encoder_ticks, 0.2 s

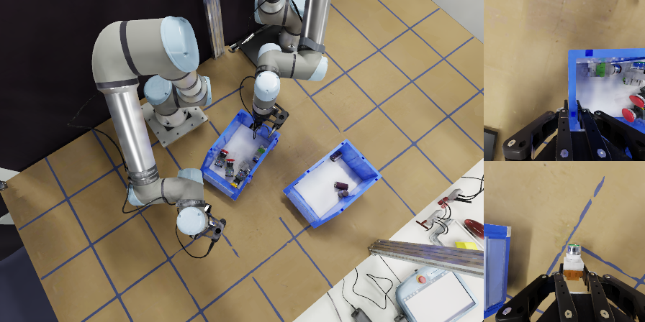R joints 61 -73 113 -129 -92 -59, 514 -519 61, -3 -1 -100, 51 -86 -1, 37. L joints -132 -107 -103 -62 90 -61, 327 -98 125, -1 2 -100, 33 -94 -2, 17. Camera 617 -404 1048, -21 16 -96, 58 81 0
2737,1213,3333,575,1003,1374,37,542,834,875,1348,3075,1354,17

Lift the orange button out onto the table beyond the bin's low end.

2734,1256,3352,512,1003,1371,0,546,843,854,1372,3070,1363,0
